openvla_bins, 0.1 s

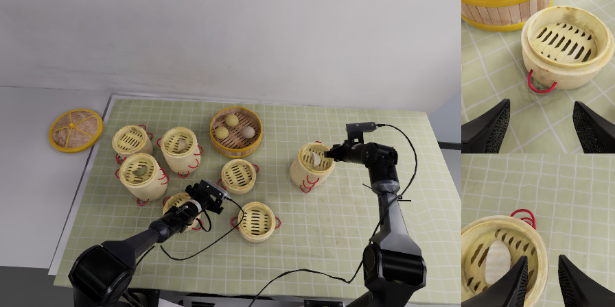R 361 -8 844, -5 -6 100, 100 -8 5, 28. L -61 139 902, 41 -22 89, 82 51 -25, 62. Camera 926, 1 -46 -89

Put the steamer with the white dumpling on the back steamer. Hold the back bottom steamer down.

128 128 128 128 128 128 74 131 127 132 127 129 130 161
